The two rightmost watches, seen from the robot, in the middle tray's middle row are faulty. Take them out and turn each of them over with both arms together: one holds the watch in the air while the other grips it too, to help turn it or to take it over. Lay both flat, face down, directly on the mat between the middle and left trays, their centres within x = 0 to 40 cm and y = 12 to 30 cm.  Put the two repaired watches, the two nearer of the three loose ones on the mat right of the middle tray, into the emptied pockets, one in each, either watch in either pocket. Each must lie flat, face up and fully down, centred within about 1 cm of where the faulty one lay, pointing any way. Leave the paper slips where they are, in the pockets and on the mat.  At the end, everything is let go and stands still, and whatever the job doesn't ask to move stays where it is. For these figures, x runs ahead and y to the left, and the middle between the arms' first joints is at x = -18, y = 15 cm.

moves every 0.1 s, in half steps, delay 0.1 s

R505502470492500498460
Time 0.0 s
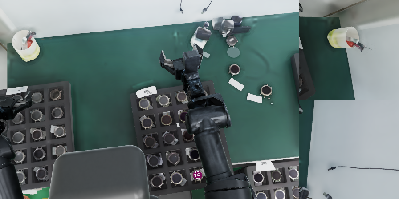C574 R524780379477529593597502524107e552743245 L389779340514559580599499483107e415744220

R509504440484502497460
R513506425482502495460
R508504450488500497464e547490470
R510504450488500497478e553486474
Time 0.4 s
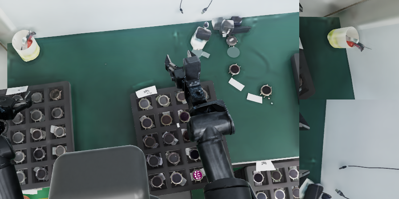C574 R525781369479539590598503522062e555743237 L389779340514559580599499483107e415744220

R511506435482498493488
R507506424480500495500
R508502452490500496500
R508504450488500497500
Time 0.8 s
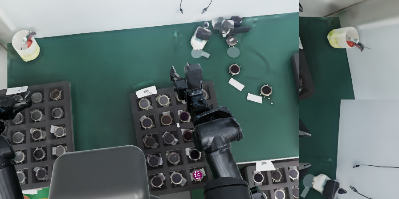C574 R527782357480550585598502522045e563740231 L389779340514559580599499483107e415744220

R513506435482502495500e527486467
R513502427482502495500e528484463
R510502452488500497500
R508504450488500497500
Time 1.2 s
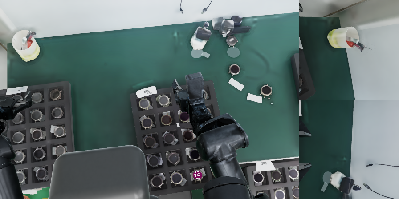C574 R529783345483560578598502520045e566738225 L389779340514559580599499483107e415744220

R511504437484502497500
R513504427480502497500
R510502452488500497500
R508502452488500497500
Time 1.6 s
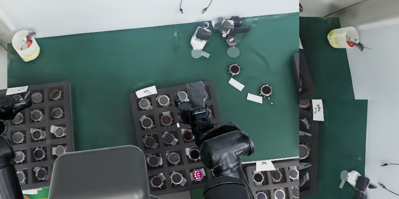C574 R531784333485569571598502520045e567736219 L389779340514559580599499483107e415744220

R511508435482502495500
R513506429482502495500
R508504454488502499500
R508508452488502499500
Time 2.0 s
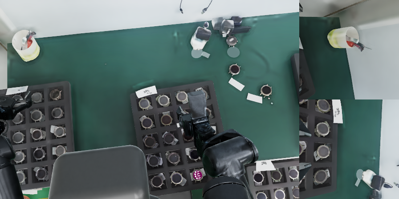C574 R533785321487577563598501519045e567735214 L389779340514559580599499483107e415744220

R509514438484502497500e507486476
R509516432482502495500e509486474
R512512453488500495500
R508512464490500498500
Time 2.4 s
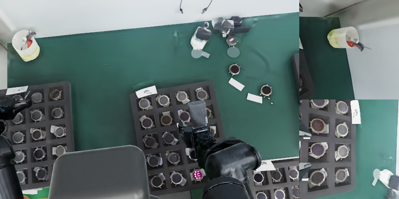C574 R534787310490583554598500518045e567733209 L389779340514559580599499483107e415744220

R506516464490500498500
R506514466490502496500
R503512472492502498500
R501508480494500500500e520490499
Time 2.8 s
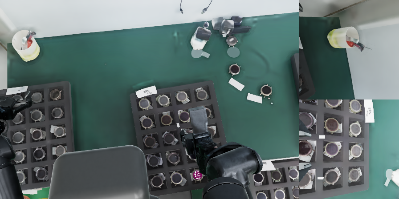C574 R536790303492587548599500517045e567732207 L389779340514559580599499483107e415744220

R503508482494500498500e526488501
R509510486
R503508486496500500500
R501508482494500500500
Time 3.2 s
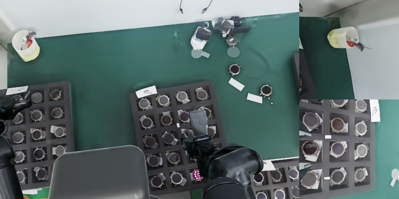C574 R536791300493589546599500517045e570730207 L389779340514559580599499483107e415744220

R503508484
R502506490e516492501
R500502496e516494505
R502502498
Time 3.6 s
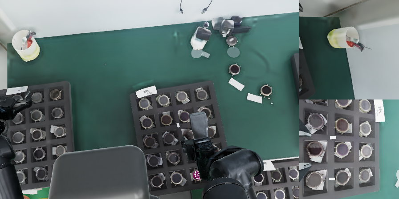C574 R537792297493589544599500516045e571729206 L389779340514559580599499483107e415744220

hold
hold
hold
R500530508498502500488
R501558518498502500488
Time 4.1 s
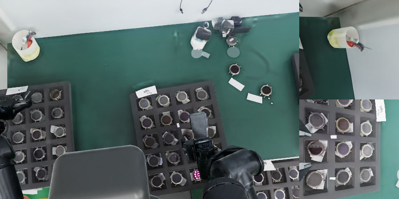C574 R537794298493590544599500516043e572729206 L389779340514559580599499483107e415744220

R501562518498502498492
R499540512
R496524506
R492520504
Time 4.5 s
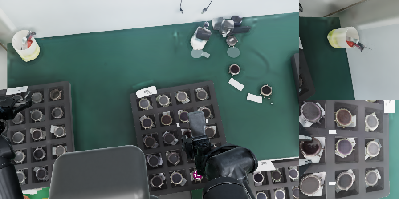C574 R537804300494590543599499515033e572731210 L389779340514559580599499483107e415744220

R488524501
R488522503
R494520504
R508512504
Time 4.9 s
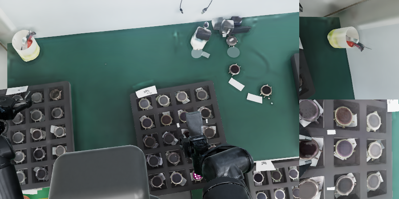C574 R536808301495590543599499515033e571732211 L389779340514559580599499483107e415744220

R518506501
R500500500500500500500
R500500500500500500500
hold
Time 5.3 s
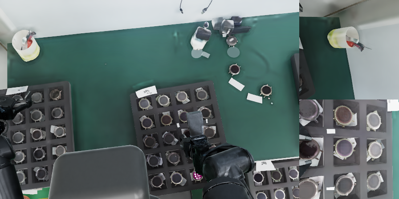C574 R536808301494590543599500515033e572731211 L389779340514559580599499483107e415744220

hold
hold
hold
R508502502
R514502501
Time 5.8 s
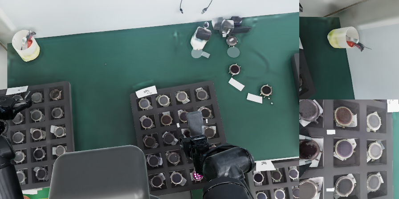C574 R536808301493590543599500516033e572731211 L389779340514559580599499483107e415744220

R518502503
R518502503
R514502501
R514500501
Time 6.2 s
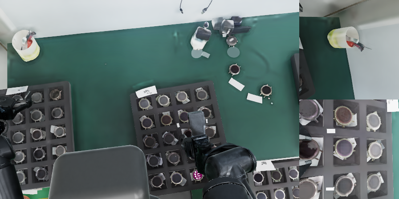C574 R536808302491590543599502516033e573731211 L389779340514559580599499483107e415744220

R514500501
R512500501
R512498501
R510498502
R510496502
R502494500
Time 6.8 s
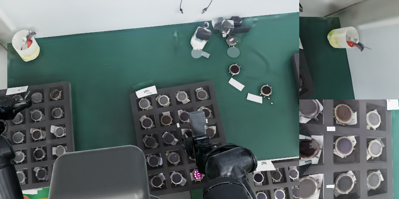C574 R538808302493590543599501515034e573731211 L389779340514559580599499483107e415744220

R492492498
R490494500
R490496500
R490498500
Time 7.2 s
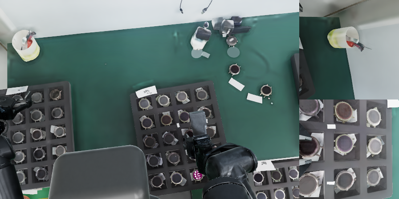C574 R539807302494590543599499515032e573731211 L389779340514559580599499483107e415744220

R490498500
R490496500
R490496500
R490498500
R492498500
R494500498
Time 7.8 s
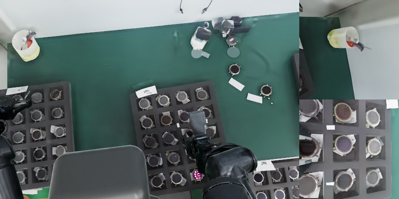C574 R538807302494590543599500515032e573731211 L389779340514559580599499483107e415744220

hold
hold
hold
hold
R496500502500500500511
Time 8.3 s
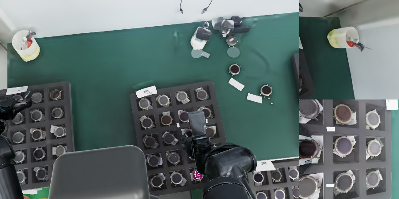C574 R537807302493590543599500515032e573731211 L389779340514559580599499483107e415744220

R494502504500500498511
R495504512500500498507
R497504516
R497502516
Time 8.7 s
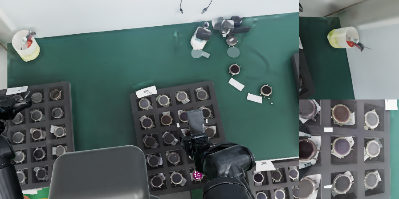C574 R537807303494590543599499515042e572732212 L389779340514559580599499483107e415744220

R497500512
R498506506
R498514502
R498514498
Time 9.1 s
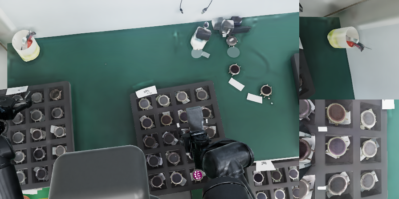C574 R536808305494590543599499515042e571733214 L389779340514559580599499483107e415744220

R498508498
hold
hold
hold
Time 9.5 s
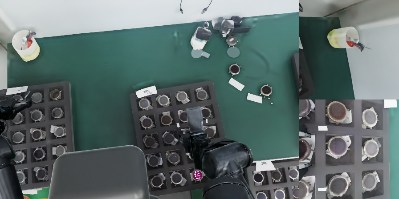C574 R536809305494590543599499515042e571733215 L389779340514559580599499483107e415744220

R498502498500500502489 L500500500500500500468
R498500498500500502489 L500500500500500500468
R500500498500500500492 L500500500500500500476
R502500498500500500492 L500500500500500500493
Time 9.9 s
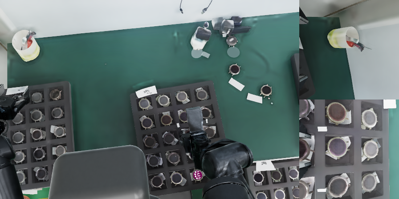C574 R536809305494590544599500515040e571733215 L389779340514559580599499483078e415744220

R502500498500500500492
hold
hold
R502470500 L526500491504510496500
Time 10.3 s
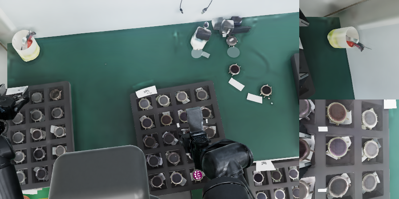C574 R536809305494590544599500515040e571733214 L389779340514559580599499483075e414744220

R504440500 L551500484508522492500
R504452502 L537506484506516494500e468490467
R498460504499502514490 L537508482506516494500e458486464
R494454504495502530490 L553506476506526494500
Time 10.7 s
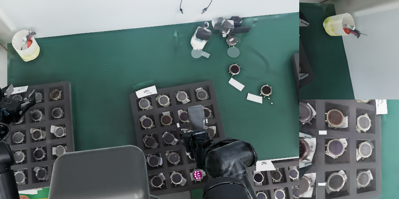C574 R535801304491590542599503516040e571733213 L397778339526553581596495473075e412743216

R493450516500504534490 L565510471508528490500
R489456517499504532490 L563508473510528490500
R473466517497502532490e509500514 L563510471508528490500e461484476
R467472524498504534490e511502522 L563508473508528490500e455482480
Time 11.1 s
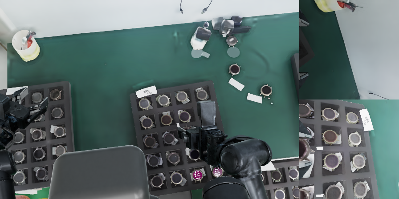C574 R530792305468586539595529515039e572732213 L410778334545544577588491453075e408742210

R465480524496502534490 L561510471508528492500
R465486524495502532490 L565508473508528490500
R461486526497504532490 L565508475508528490500
R457486526498504534490 L563506477510528490500e480496507
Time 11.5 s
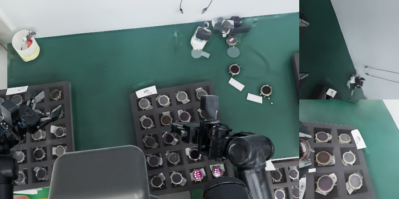C574 R521788308447576537584553512039e572734217 L423778329564535569576489436075e403740208

R455486524496502536490e497508522 L563504477510526490500e480496511
R455486524496502536490e497508524 L563506475508528492500
R457488522496502534490 L567504477510528490500
R455488522496502534490 L563502479512528489500
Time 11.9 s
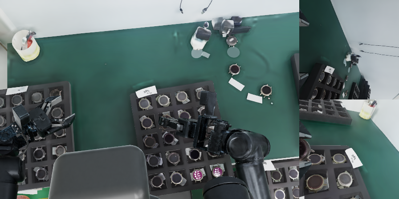C574 R511785312429561535567574509039e571736221 L436779323579525556560489421075e401739211

R453488520498502536490 L565502479510528490500
R453488520498502536490 L565502481510526490500
R453492518496502534490 L565500485509526488500
R451490518496502534490 L567500487509528488500e502506546
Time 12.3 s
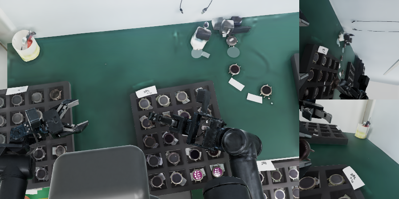C574 R501783315415541534545589506039e567738225 L449779319590515541542492410075e403741216

R449490516496502536490 L568500493510528490500e502506554
R449492514496502536490e487508529 L566502491510528492500
R449496512496502534490e489508529 L566498497510526490500
R456500508495500528490 L560498501510524490500
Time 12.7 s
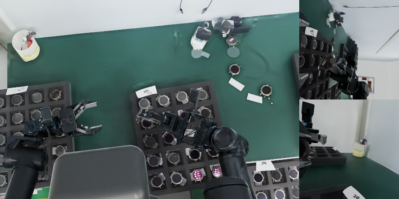C574 R491781317408517534519598503039e563740230 L463779316597505522523496403075e405743226

R468498507497500520490 L542498506508516494500
R472498509499500512490 L534498508504508496500e497498532
R474500507500500506490 L530498505e491496522
R474498507500502506490e501500512 L528502499
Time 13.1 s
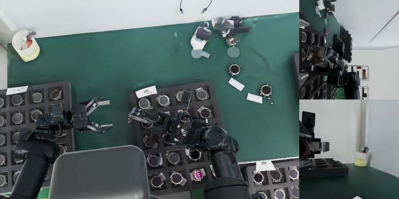C574 R484781318406506534506600501039e560741233 L472779317599500513513499401075e409743234

R480498505e507498512 L522500501
R484502499500498502490 L518500501500502500500
R488500503 L516500501
R488500507500500502490 L516500501500502500500e491496514
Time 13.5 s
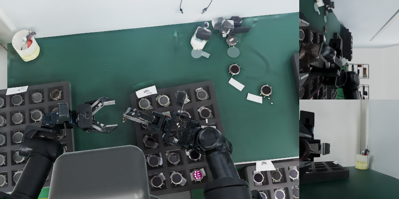C574 R480780318406503534503600500039e560742235 L476779317599500512512499401075e409743236

R488498507500500504490 L516500501e487494517
R486498505 L514502499
R490500504e510498510 L510500500
R496498504e514496507 L504500502
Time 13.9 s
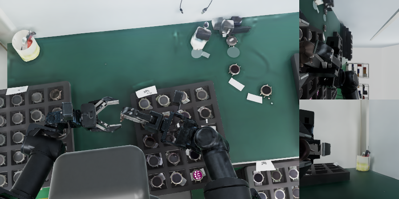C574 R477780318406500534500600500039e559742236 L479779317599500511511499401075e408743237

hold
R500500504
R500500504
R500500504
hold
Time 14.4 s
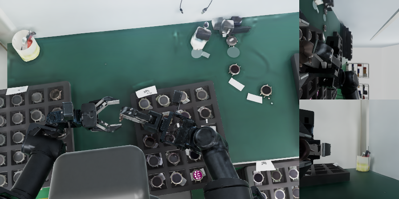C574 R477780318406501534501600500039e560742237 L479779317599500511511499401075e408743238

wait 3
L502500498500512500500
L502502496500524500500
L502498502502526498500
L502498504502524500500
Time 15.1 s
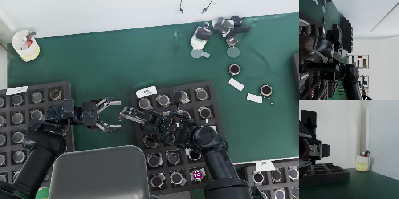C574 R477780318406501534501600500039e560742237 L479779316600500500500499400075e409742243

L502498504500514500500
L500498506e495494516
Le492496504
hold
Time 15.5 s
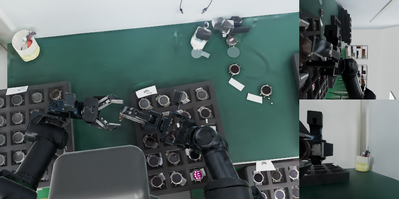C574 R477780318406501534501600500039e560742237 L480779316600499491491499400075e411740250

hold
hold
L498500500500498500460
L498500500500498500460
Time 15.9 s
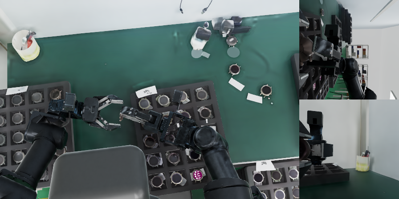C574 R477780318406501534501600500039e560742237 L480779316600499491491499400069e410740250

L500500498500500500466
L500500498500500500479
L500500498500500500479
L500500500500500500479
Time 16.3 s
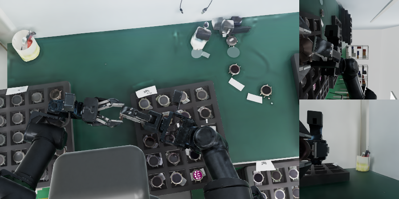C574 R477780318406501534501600500039e560742237 L480779316600499492492499400051e410740250

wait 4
R500500502500500502517
R500500502500500502517
R500500500500500500513
hold
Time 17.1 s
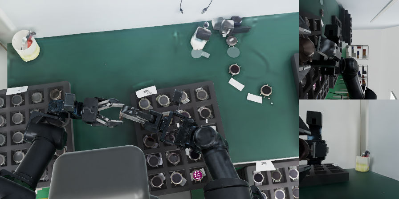C574 R477780319406500534501600500053e560742237 L480779316600499492492499400051e410740249

hold
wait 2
R530500495500500492500 L482504499500500510490
R560502491501500484500 L462506500501498520490
R556504495501500486500 L464506498501498516490
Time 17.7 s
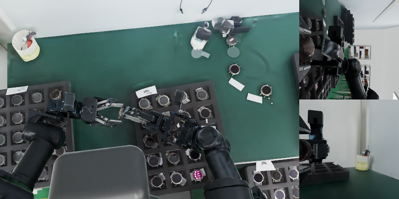C574 R481780318406504534504600500055e562741236 L477780317600504492492499400051e407740248

R550504492503500478500 L474508497499498522490
R554504490505500468500 L476512501500498534490
R563504487506498464500 L474510501502498538490
R563508485504498462500 L478512501502498538490
